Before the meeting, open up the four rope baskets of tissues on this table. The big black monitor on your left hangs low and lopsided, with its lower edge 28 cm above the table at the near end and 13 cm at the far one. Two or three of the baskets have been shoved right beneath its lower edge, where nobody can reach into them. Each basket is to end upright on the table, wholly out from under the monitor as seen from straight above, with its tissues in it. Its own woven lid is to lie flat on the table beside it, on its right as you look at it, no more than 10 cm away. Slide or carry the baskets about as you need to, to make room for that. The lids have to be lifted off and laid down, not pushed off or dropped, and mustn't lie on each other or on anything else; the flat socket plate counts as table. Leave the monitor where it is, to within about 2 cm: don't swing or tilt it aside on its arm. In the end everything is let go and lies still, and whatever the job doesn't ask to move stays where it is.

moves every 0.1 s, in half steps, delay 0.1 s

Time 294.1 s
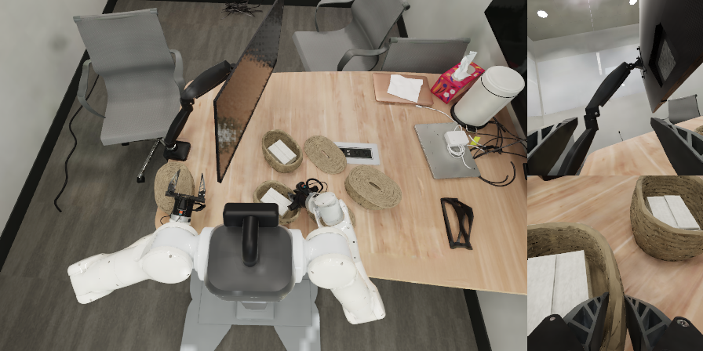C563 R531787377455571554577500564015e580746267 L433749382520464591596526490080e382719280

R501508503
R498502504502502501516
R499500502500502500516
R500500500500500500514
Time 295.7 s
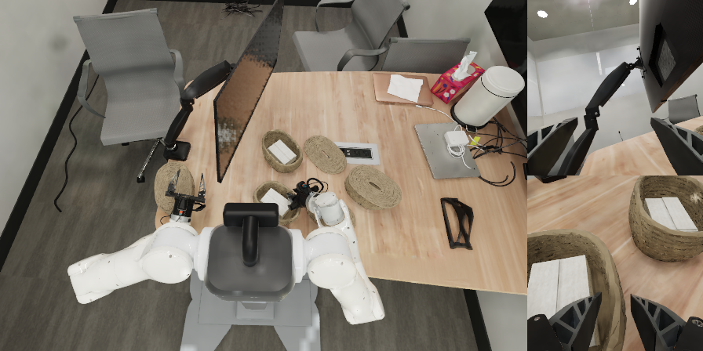C563 R532784377455571555578500563030e580746267 L433749382520464591596526490080e382719280

R525452503503500499540
R548470502503498499540
R564488498501498498536
R571494499498498499517
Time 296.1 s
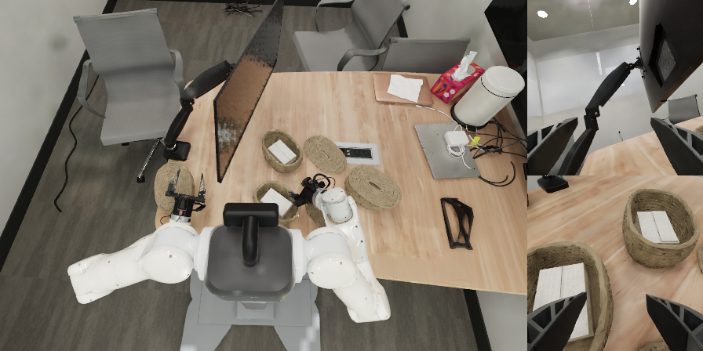C563 R538775377454570555577499564068e584743267 L433749382520464591596526490080e382719280

R573498498498498499507
R575496499501498498500
R574498496498496499500
R573498498
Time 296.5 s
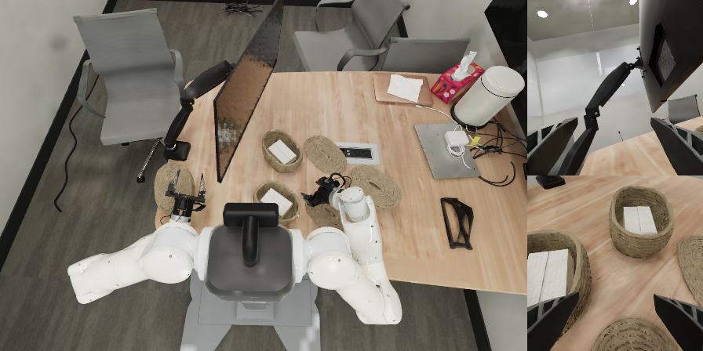C563 R551774377453570554575499567079e590738265 L433749382520464591596526490080e382719280

R575498499501498498500
R573500498500496500500
R573500498498496499500
R573498498
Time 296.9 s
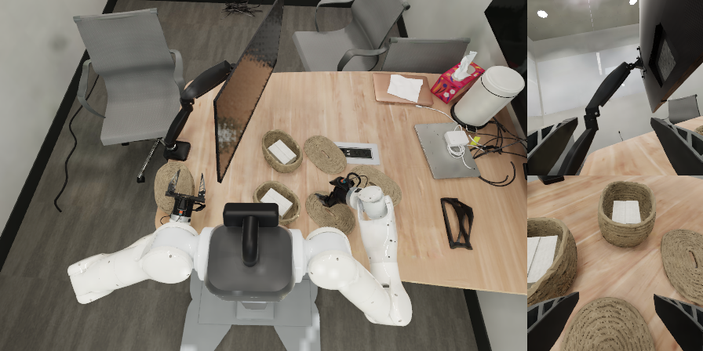C563 R566773377451570552572499569079e594734265 L433749382520464591596526490080e382719280

R571498497500498500500
R571500497500496500500
R573500498498496499500
R573500498498496499500
